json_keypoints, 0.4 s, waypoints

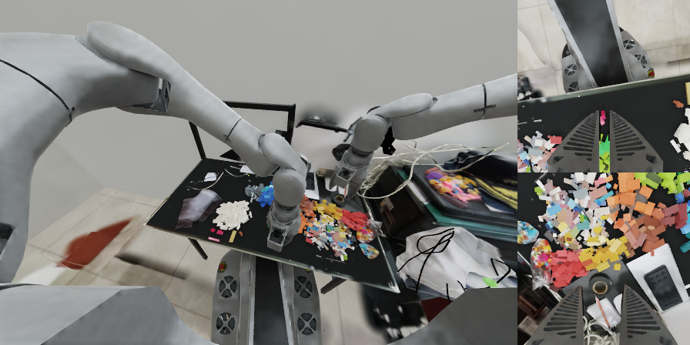R 311 -326 109, 15 -15 -98, 72 69 0, 70. L 124 -45 47, 0 0 -100, 39 92 0, 15. Base. Camera -107 25 597, 75 1 -67, 0 -100 -1
{"right": {"points": [293.5, -307.8, 226.4, 278.6, -356.6, 108.8, 343.2, -294.5, 109.1]}, "left": {"points": [124.1, -44.5, 166.9, 130.7, -28.7, 46.9, 117.2, -60.8, 46.9]}, "base": [0.0, 0.0, 0.000]}

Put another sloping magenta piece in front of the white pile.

{"right": {"points": [293.5, -307.9, 226.4, 278.1, -357.3, 108.9, 343.9, -294.0, 109.1]}, "left": {"points": [124.5, -49.4, 149.3, 131.5, -30.4, 29.2, 116.1, -68.8, 29.4]}, "base": [0.0, 0.1, 0.000]}
